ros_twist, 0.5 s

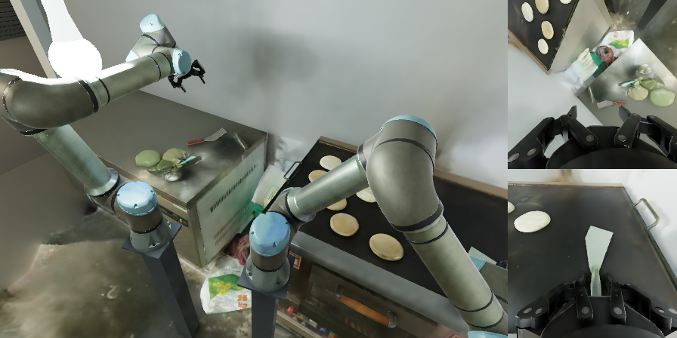R 143 -896 126, 56 -12 -82, -21 -98 0, 46. L 518 263 506, 47 -14 -87, -46 81 -38, 88. Camera -479 -339 957, 74 24 -63, 31 -95 0

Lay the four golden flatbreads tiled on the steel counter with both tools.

right_twist: {linear: {x: 0.000, y: 0.000, z: 0.001}, angular: {x: 0.00, y: 0.00, z: 0.00}}
right_gripper: {position: 0.045}
left_twist: {linear: {x: 0.264, y: 0.061, z: -0.169}, angular: {x: -0.74, y: 0.18, z: 0.89}}
left_gripper: {position: 0.088}
